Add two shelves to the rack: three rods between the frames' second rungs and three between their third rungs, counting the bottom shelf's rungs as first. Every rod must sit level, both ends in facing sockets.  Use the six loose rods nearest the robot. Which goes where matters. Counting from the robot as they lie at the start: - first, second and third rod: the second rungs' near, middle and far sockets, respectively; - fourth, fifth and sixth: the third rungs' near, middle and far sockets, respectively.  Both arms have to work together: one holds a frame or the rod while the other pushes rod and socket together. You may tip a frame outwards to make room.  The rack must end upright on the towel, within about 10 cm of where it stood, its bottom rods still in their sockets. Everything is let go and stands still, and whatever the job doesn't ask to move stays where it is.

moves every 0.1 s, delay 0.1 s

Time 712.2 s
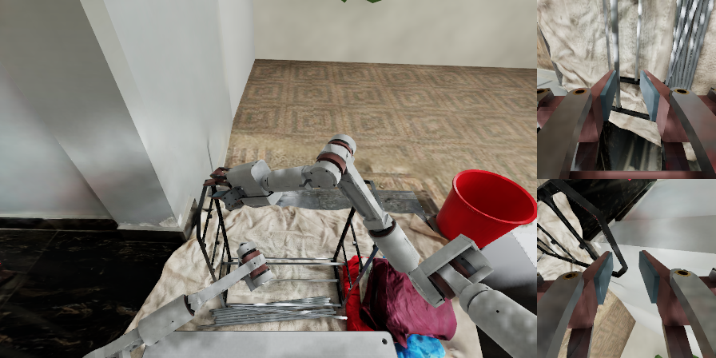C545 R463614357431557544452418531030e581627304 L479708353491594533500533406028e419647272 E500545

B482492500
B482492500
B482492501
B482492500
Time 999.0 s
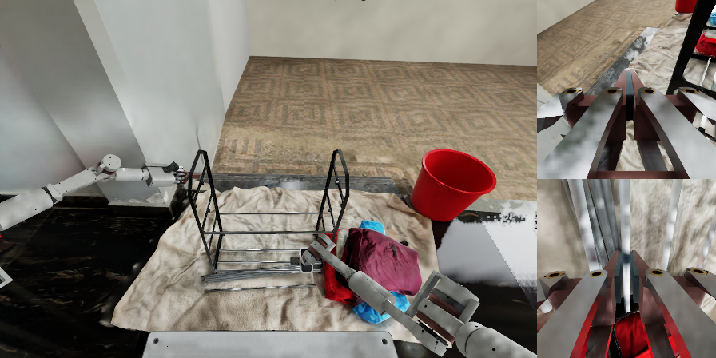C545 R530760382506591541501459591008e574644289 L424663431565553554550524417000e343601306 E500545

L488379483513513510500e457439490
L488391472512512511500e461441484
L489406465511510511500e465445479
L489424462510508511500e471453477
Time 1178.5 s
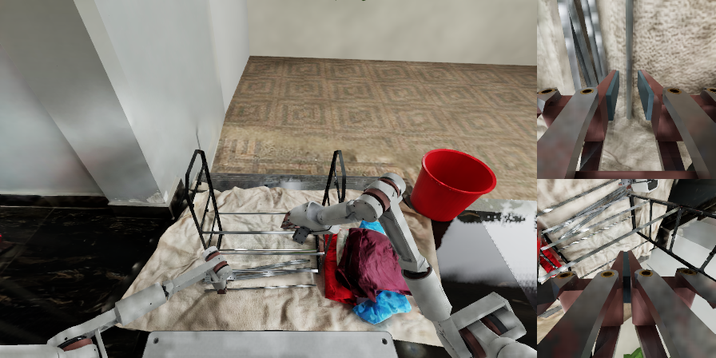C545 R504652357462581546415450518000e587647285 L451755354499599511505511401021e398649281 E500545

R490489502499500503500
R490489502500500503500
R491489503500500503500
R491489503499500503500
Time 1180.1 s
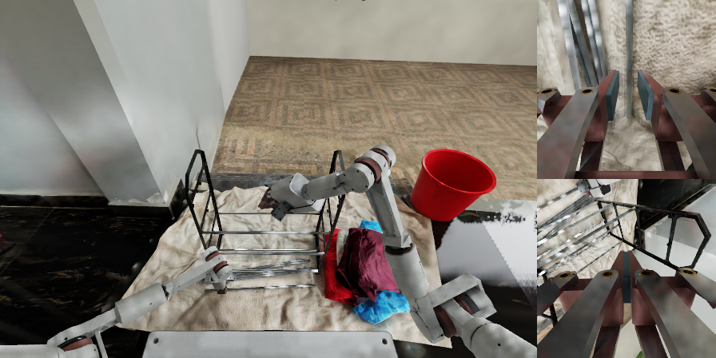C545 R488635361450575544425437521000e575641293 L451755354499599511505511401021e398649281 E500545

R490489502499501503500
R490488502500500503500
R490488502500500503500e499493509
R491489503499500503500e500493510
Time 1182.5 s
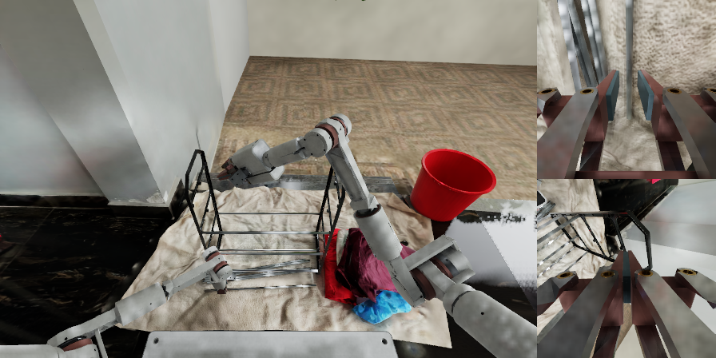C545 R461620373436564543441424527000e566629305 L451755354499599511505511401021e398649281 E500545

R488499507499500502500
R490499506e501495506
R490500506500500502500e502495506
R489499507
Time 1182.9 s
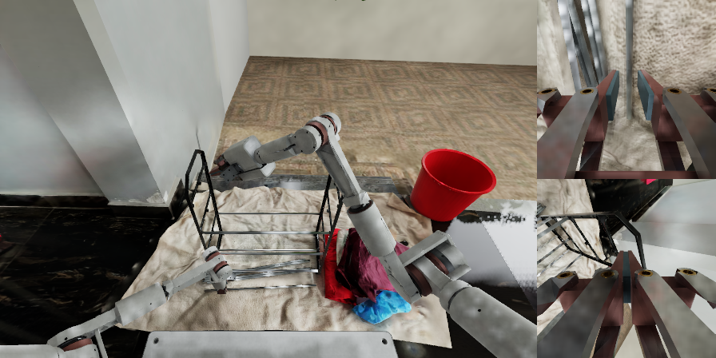C545 R456619376435562543443422527000e564627306 L451755354499599511505511401021e398649281 E500545

R489500507499501502500
R488498507
R488499507500500502500
R488498506
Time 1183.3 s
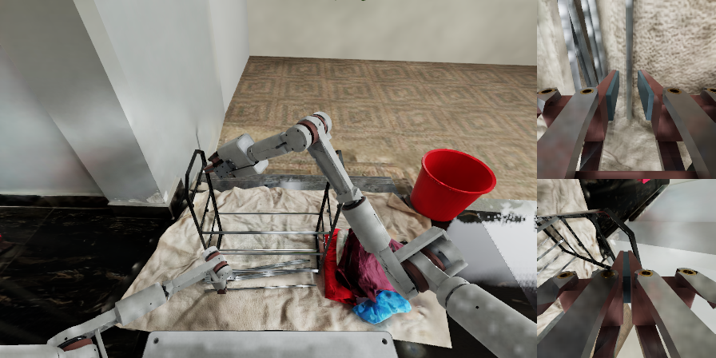C545 R452619379433561543446421528000e562626307 L451755354499599511505511401021e398649281 E500545

R490500506499500501500
R494499504e502495505
R495499503500500501500e503496505
R494500505
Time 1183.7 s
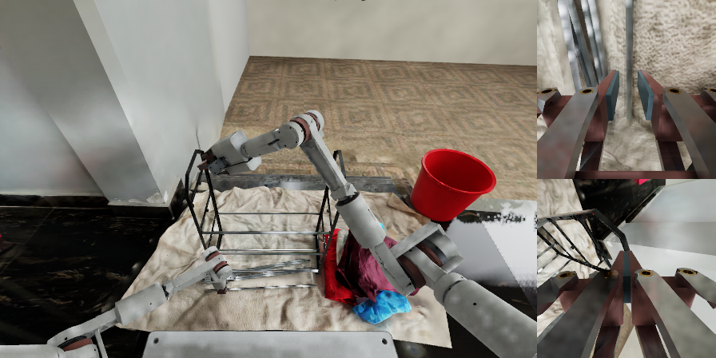C545 R448619381432560543447420528000e560624309 L451755354499599511505511401021e398649281 E500545

R493500504500500501500
R493499503
R494500503500500501500
R495499503
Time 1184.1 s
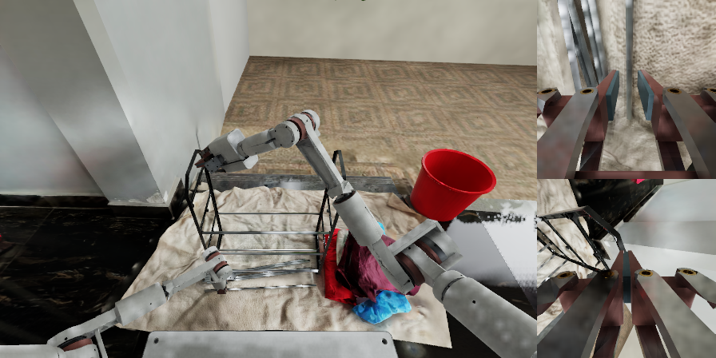C545 R446619383432559543448419529000e560623309 L451755354499599511505511401021e398649281 E500545

R496499503500500501500
R496499503
R496500502
R496500502499500501500
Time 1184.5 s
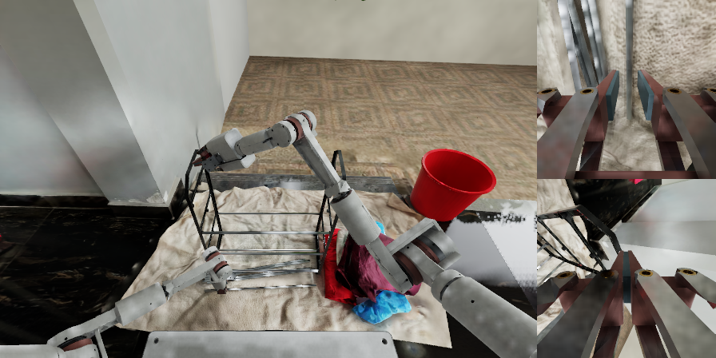C545 R444619384431559543449419529000e559622309 L451755354499599511505511401021e398649281 E500545

R496500502e502497504
R497500502e503497504
R498500502
R497499502500501501500
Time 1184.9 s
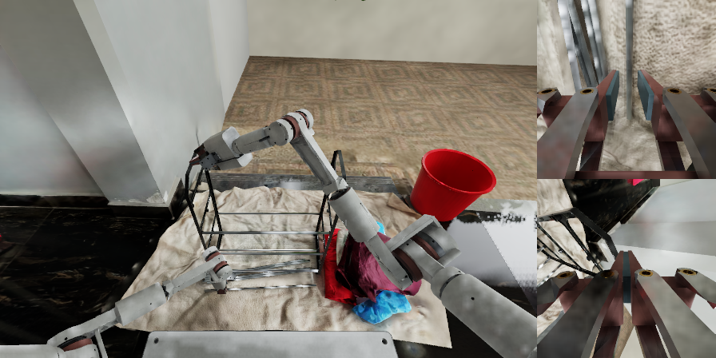C545 R443619385430558542450419529000e559621310 L451755354499599511505511401021e398649281 E500545

R496499502
R496500502
R497500502
R497499502
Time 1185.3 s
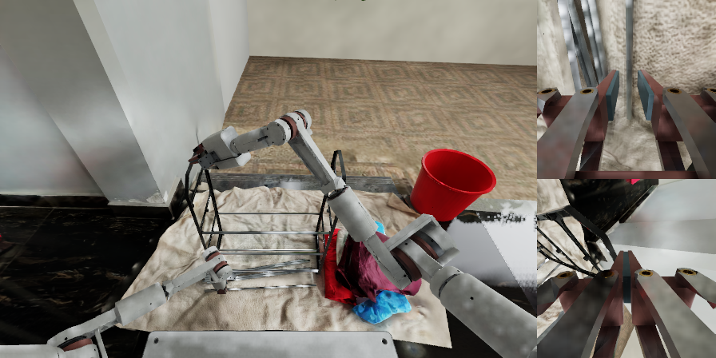C545 R441618386430558543451418530000e558621310 L451755354499599511505511401021e398649281 E500545

R497499502
hold
hold
hold
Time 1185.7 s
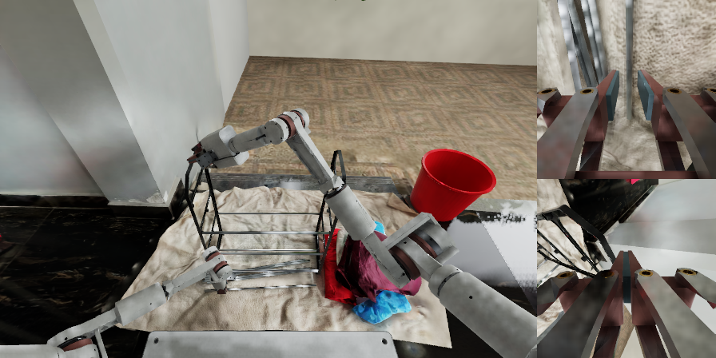C545 R441618386430558543451418530000e557620311 L451755354499599511505511401021e398649281 E500545

hold
L500503500
L500506500
L500507500
L500507500
L500506500
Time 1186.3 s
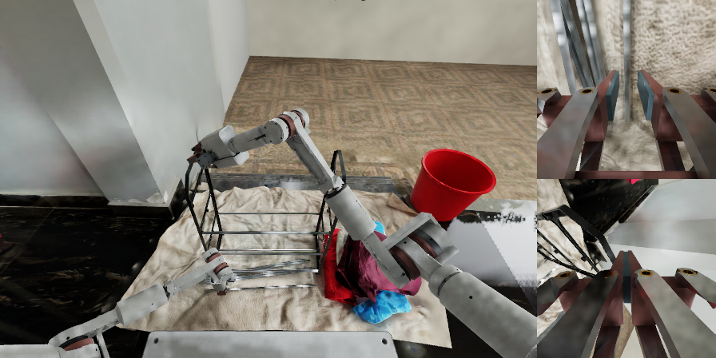C545 R441618386430558543451418530000e557620311 L451758354499599510505510401021e398649282 E500545

L500505500
L500504500
L500503501
L500504501
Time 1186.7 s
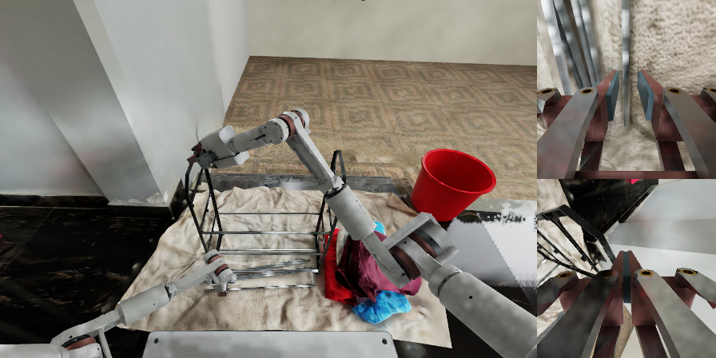C545 R441618386430558543451418530000e557620311 L451760354499599510505510401021e399649282 E500545

L500502500
L500502500
L500503500
L500504500
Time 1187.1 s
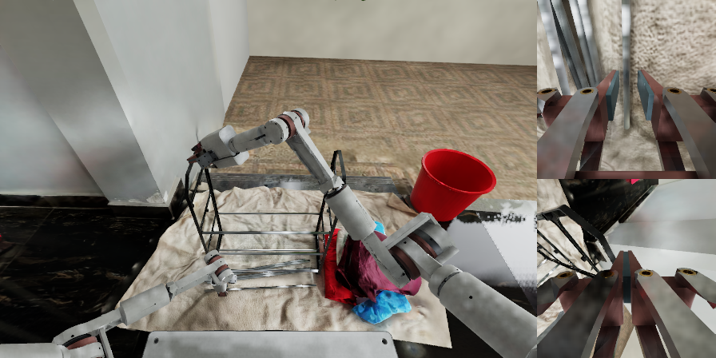C545 R441618386430558543451418530000e557620311 L451761354499599510505510401021e400649282 E500545

L500504501
L500503501
L500503500500499500479
L500503501500499500479
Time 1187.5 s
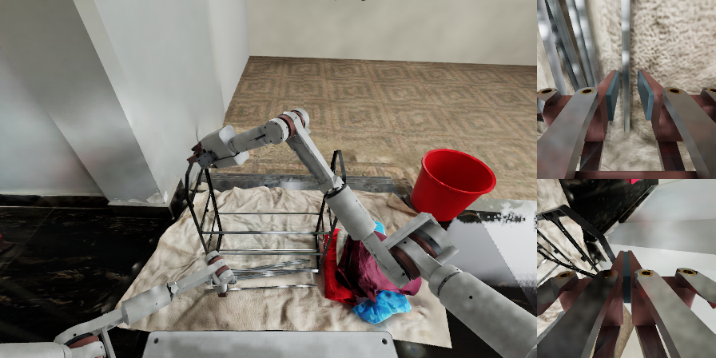C545 R441618386430558543451418530000e557620311 L451762354499599510505510401012e401649283 E500545

L500503501500500500489
L500503500500500500493
L500502500500500500493
L500500500500500500493
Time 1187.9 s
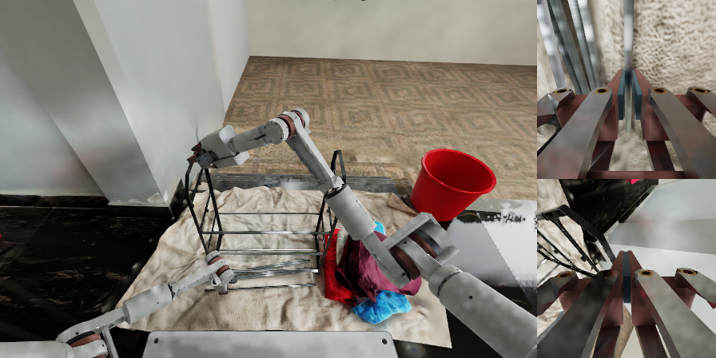C545 R441618386430558543451418530000e557620311 L451763355499599511506511401008e401649283 E500545

hold
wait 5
L499494499
L500489498
L500487499
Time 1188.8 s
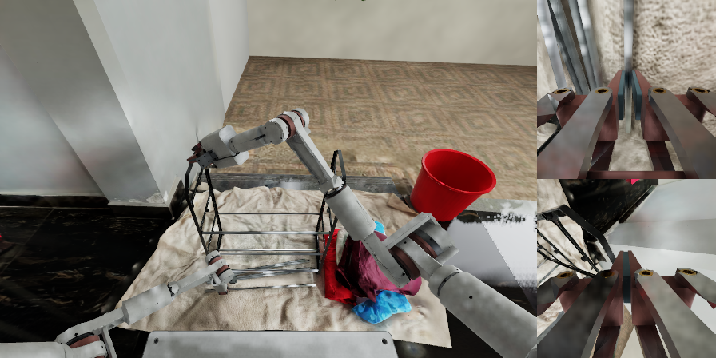C545 R441618386430558543451418530000e557620311 L451761354499599510505511401008e400649282 E500545

L500491500
L500491499
L500488498
L500486498
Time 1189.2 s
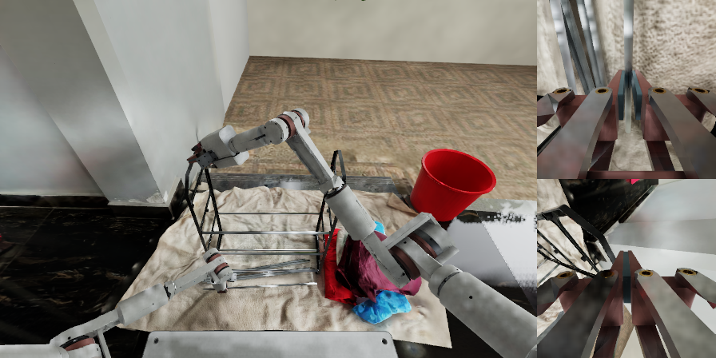C545 R441618386430558543451418530000e557620311 L451756354499599510506511401008e398650281 E500545

L500486498
L500489498
L500489498
L500487497
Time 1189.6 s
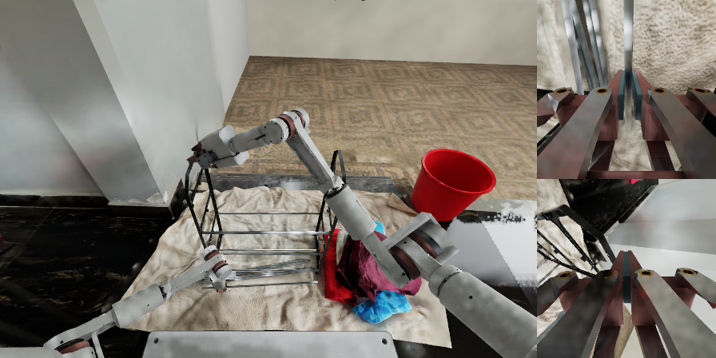C545 R441618386430558543451418530000e557620311 L451751353499599510506511401008e396650280 E500545

L500486497
L500486497
L500487497
L501492499
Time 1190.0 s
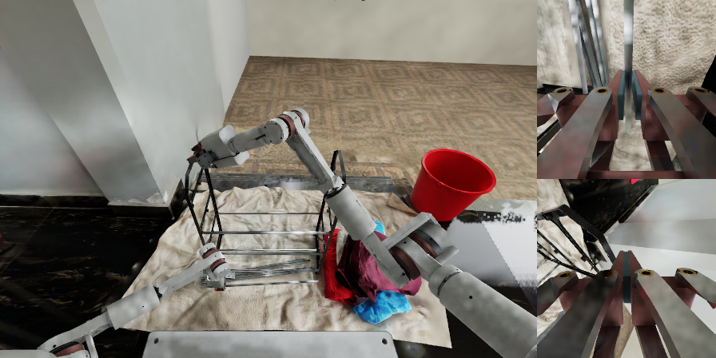C545 R441618386430558543451418530000e557620311 L451745352499599511506511401008e394650279 E500545

L501498500
hold
hold
L499494500
L498488500502500500493
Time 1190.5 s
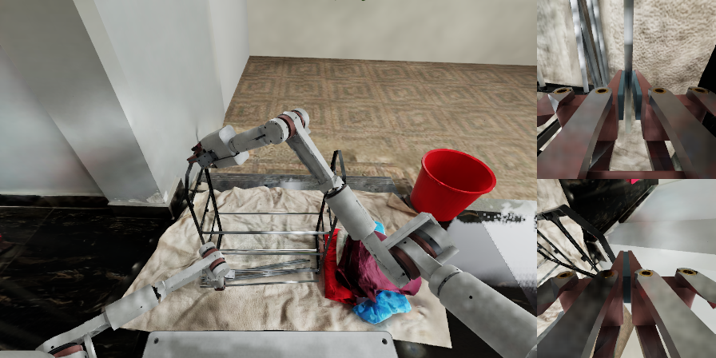C545 R441618386430558543451418530000e557620311 L451744351499599510506511401008e393650278 E500545

L498486500
L498486499501499500493
L499486500
L499486499502500500493
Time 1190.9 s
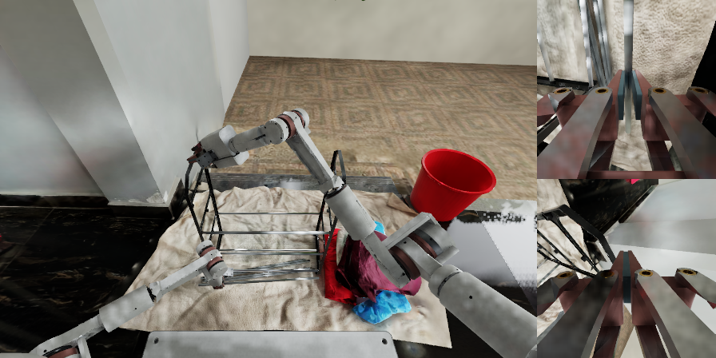C545 R441618386430558543451418530000e557620311 L450738351499599512507512401008e391651277 E500545

L499486499
L499492499
L499491500501499500493e501502494
L498487500e500503493
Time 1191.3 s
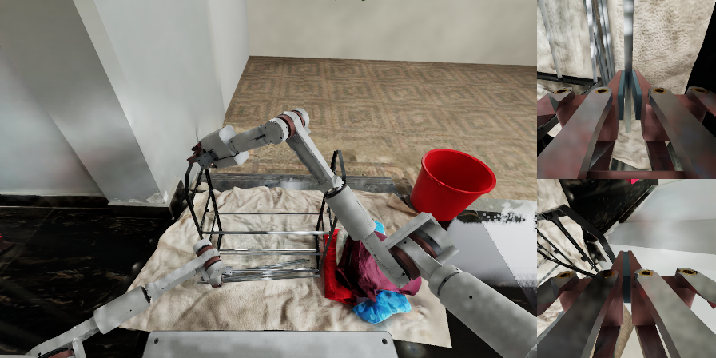C545 R441618386430558543451418530000e557620311 L449733350498599514507514401008e390651276 E500545

L499486500502500500493
L499486500
L499487499502499500493
L499486500
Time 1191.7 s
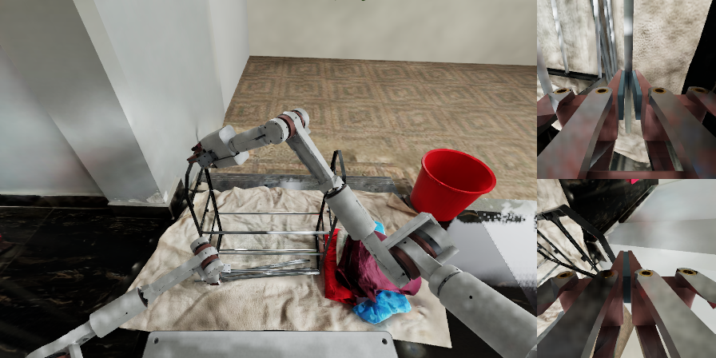C545 R441618386430558543451418530000e557620311 L449727351498599517508517402008e389652275 E500545

L499486499501500499493
L499490500
L499491501502500500493
L500487501
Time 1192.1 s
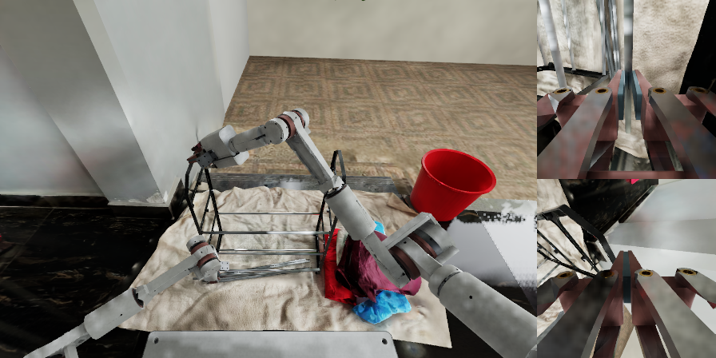C545 R441618386430558543451418530000e557620311 L449722350499598519508519402008e388652274 E500545

L500486501502499500493
L500486501
L500486501502500500493
L500485501503500500493e503502495
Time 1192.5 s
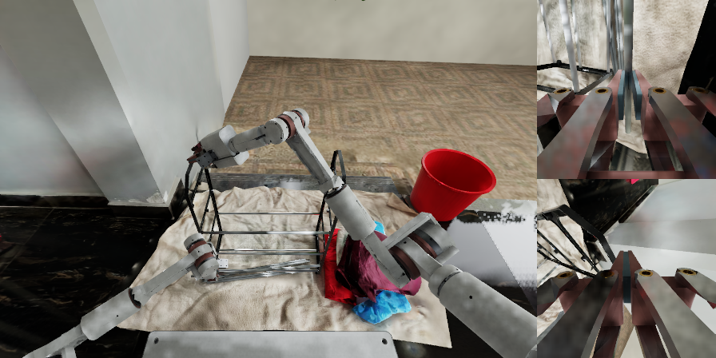C545 R441618386430558543451418530000e557620311 L449716350499598521509521403008e388652274 E500545

L500486501e504503495
L501489500502500500493
L500488501
L500486501502500500493
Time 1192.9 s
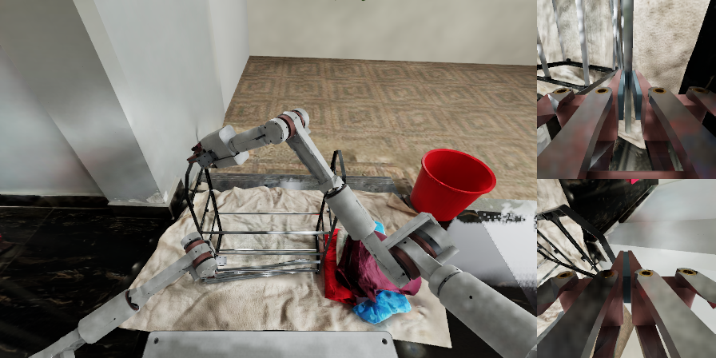C545 R441618386430558543451418530000e557620311 L448711351498597524509524403008e388652273 E500545

L501486501503499500493
L500486501
L500486501502500500493
L500485502
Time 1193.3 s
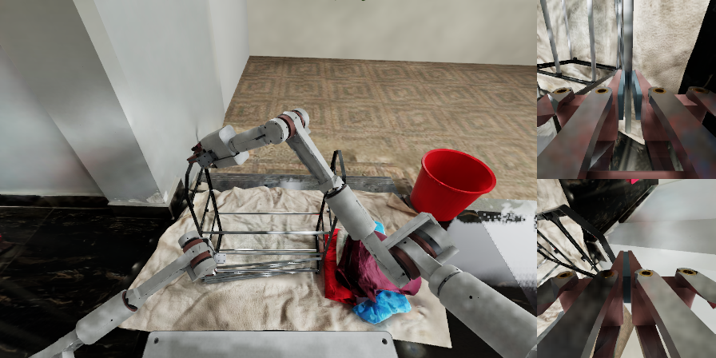C545 R441618386430558543451418530000e557620311 L449705351498596527509527404008e388652272 E500545

L500485501502500500493e505502497
L500487502e506503495
L502488500502500499493
L500487501503499500493
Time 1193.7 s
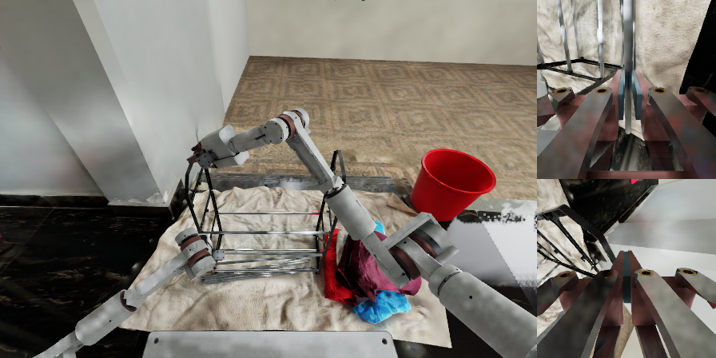C545 R441618386430558543451418530000e557620311 L448699351498595530510530405008e390653272 E500545

L500486501
L501486501502500500493
L501485501
L500486501502500500493
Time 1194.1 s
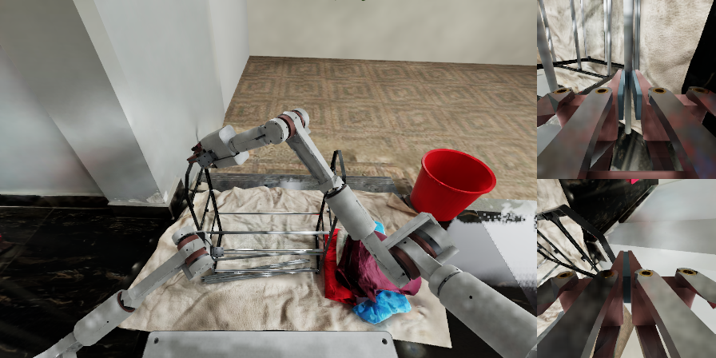C545 R441618386430558543451418530000e557620311 L448694351497595532510532406008e391653272 E500545

L500485502503500500493e506502496
L500487501e508503495
L501488501502499499493
L501487503503499500493
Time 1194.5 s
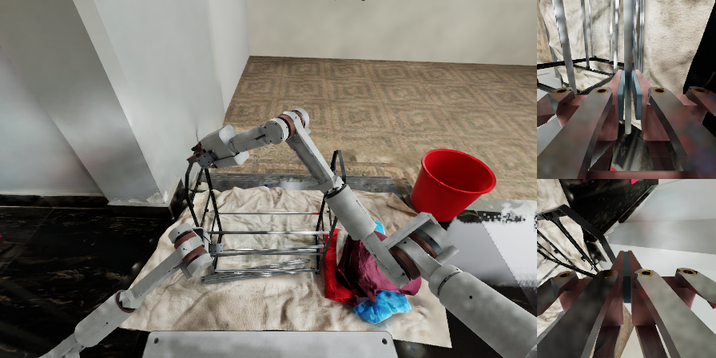C545 R441618386430558543451418530000e557620311 L448688352497593536510536407008e392653273 E500545

L500486502
L500486502502499500493
L501485504503499500493e508501499
L501486503503499500493e510502498
